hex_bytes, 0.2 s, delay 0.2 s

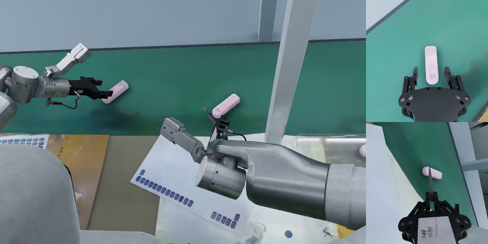R -10 723 437, -3 61 79, 44 -70 56, 7. L -359 781 648, 52 71 48, 67 1 -74, 55. Camera 830, -11 84 54, 99 13 0

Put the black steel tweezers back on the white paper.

73972B77A7B68C2ACDFFF80080080080080080036E
